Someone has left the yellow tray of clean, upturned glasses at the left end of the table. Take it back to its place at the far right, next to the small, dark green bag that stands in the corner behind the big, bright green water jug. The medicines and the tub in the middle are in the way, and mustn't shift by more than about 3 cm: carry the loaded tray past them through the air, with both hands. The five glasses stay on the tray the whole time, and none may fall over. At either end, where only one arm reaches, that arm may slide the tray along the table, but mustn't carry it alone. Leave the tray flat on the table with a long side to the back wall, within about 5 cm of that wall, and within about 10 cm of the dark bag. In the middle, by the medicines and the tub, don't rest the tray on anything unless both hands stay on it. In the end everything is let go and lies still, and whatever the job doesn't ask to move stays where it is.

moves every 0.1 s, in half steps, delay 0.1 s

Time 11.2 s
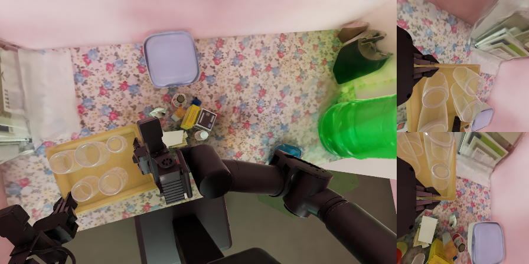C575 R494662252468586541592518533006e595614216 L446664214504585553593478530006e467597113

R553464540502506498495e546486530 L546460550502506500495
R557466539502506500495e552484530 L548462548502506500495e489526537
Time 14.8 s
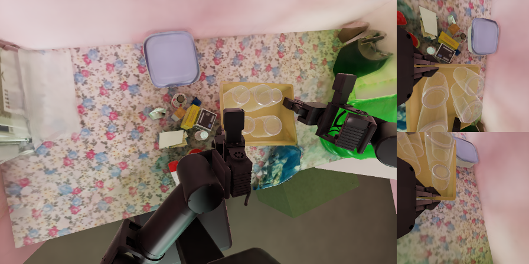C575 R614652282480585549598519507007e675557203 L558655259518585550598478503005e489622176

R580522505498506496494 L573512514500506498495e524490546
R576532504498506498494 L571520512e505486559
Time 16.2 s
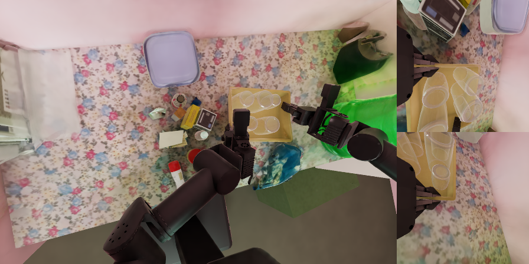C575 R631681283482585549598518503006e670576199 L574684262519585549597477500005e494618190

R508518499 L506510502
R506518500 L506510502
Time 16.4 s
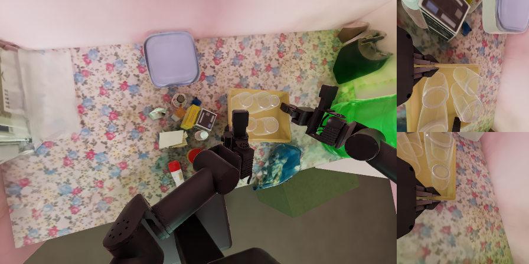C575 R632683283483585549598518503006e670577199 L575685262519585549597477500005e493618191

R506520498 L506512500
R508518499 L506510500
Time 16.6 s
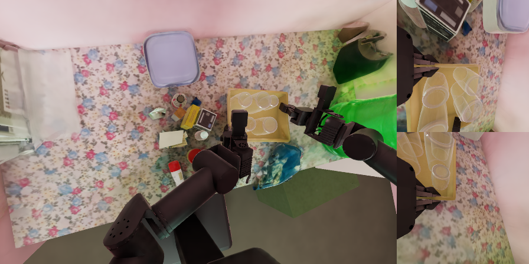C575 R631684283482585549598518503006e669579199 L574687262519585549597478500005e493618192

R508514497 L506508498e495494516
R506510495 L504506496e493494515
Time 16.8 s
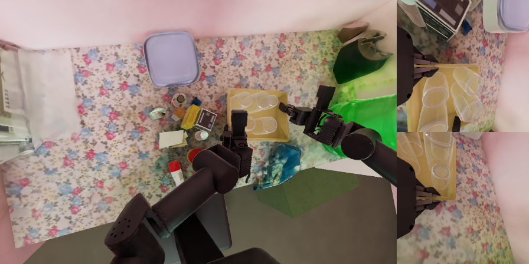C575 R632685284483585550598518503006e669580199 L575687263520584550597477500006e493618192

R505508492 L502504496
R505506492 L502504496
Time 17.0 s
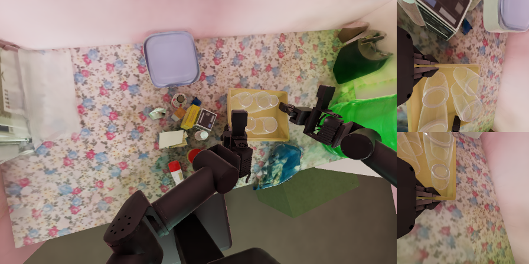C575 R632685284483585550598518503005e668580199 L575687263520584550597477500006e493617193

R505506492 L502504496
R502506494 L502504496
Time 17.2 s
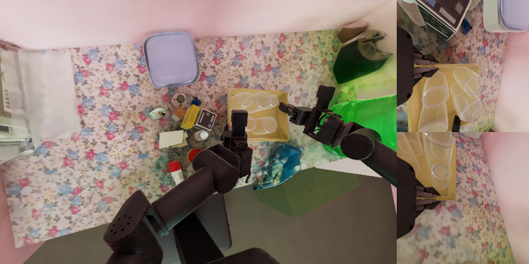C575 R632686284483585550598518503005e668580199 L575687263520584550597477500006e493617193

R502504494 L502504496
R502504494 L500504496
R502504496 L500504496
R502504496 L502504496
R500502496 L500504496
L500504496
L500504496
L500504496
L500504496
L500504496
R500502498500500498514 L500504496500502500514
R500502498500500500511 L500504496500502500510
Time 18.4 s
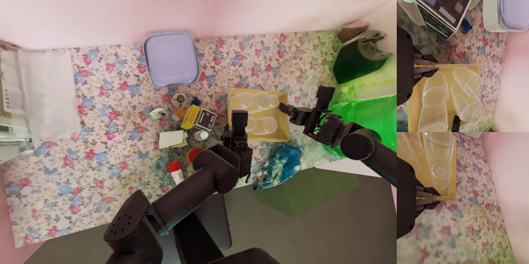C575 R632686283483585549598517503006e668580199 L575687263520584550597477499007e493617194

R500500500500500500509 L500502496500502500508
R501494510 L504498496
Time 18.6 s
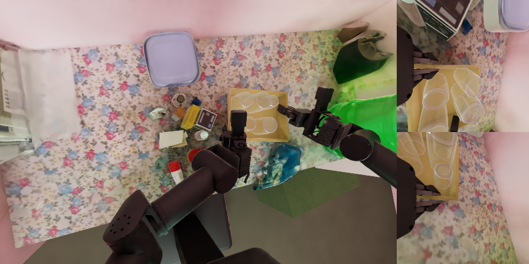C575 R632687282483586548598517503015e668580199 L575688263520584550597477499014e493617194

R501494510 L504498498
R499494510
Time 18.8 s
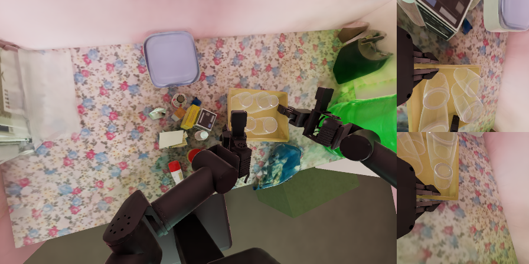C575 R632687282483586548598517503015e668580199 L575688263520584550597477499015e493617194

R500496506
R504472504 L496472500
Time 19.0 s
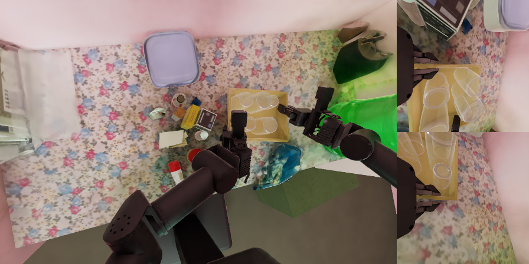C575 R632686283483586549598517503015e669580199 L575688263520584550597477499015e492617194

R508446503 L492444497
R512432503 L486428503
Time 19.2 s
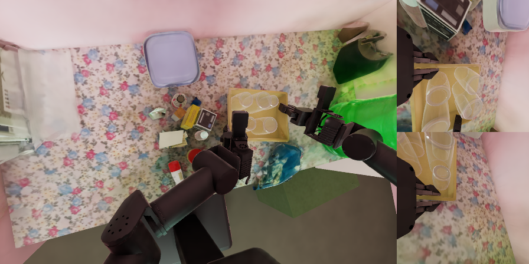C575 R633683283483586549598518503015e670577199 L575685262520584549597477498015e491617194

R508434499 L482428505
R502434496500500496500 L479428506
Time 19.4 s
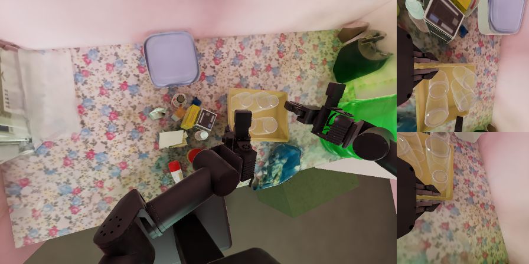C575 R634676284483585549598518503015e672571200 L573678261521584549597477498015e488617194

R498434496503500492500 L477428506504498500500
R483440493503500490500 L471432506
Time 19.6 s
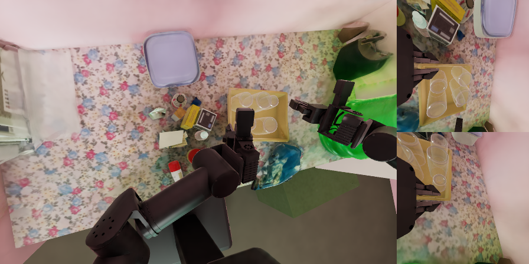C575 R634669284485585550599516502015e674564200 L571671262520584550597478498015e485617194

R471446488501500490500 L467436505504496500500e463490513
R451462482501500490500 L453446508506496502500e453488510
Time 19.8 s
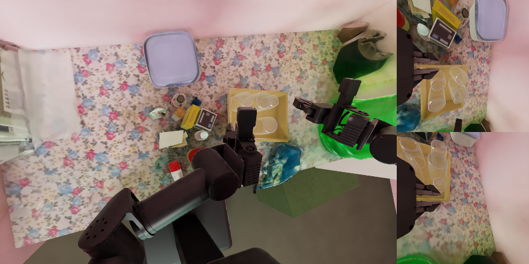C575 R632663283489585551599512501015e675559201 L569664262520584551597478499015e482616195

R442476479503500488500 L443454509506498502500
R430488476503500488500 L433468509504496502500
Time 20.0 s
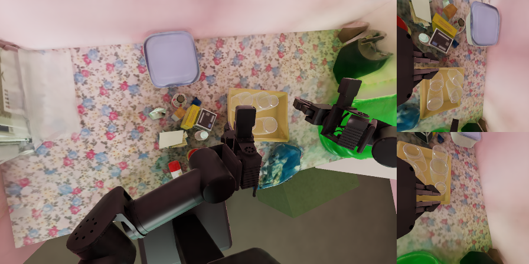C575 R628659282494586551600507501015e675558201 L564659262519583552598478499015e477615196

R428492478503500488500 L429472512506496500500
R426498478503500488500 L427482508506496500500
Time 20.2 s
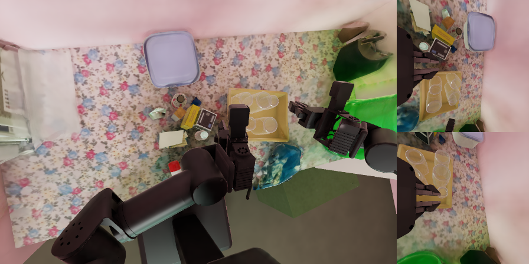C575 R622658279499585552600501500015e674563201 L558656263518582554598479500015e472614195

R426500476503500488500 L425488508506496502500
R426502474503500490505 L425492506504496502500
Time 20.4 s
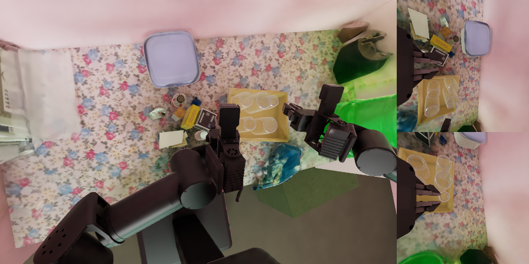C575 R616658277504584553600495499015e672570200 L551654264517581556598479501015e466613193

R426504476503500490505 L425494506504496502500
R426506476503500488500e456588492 L423496506506496502500
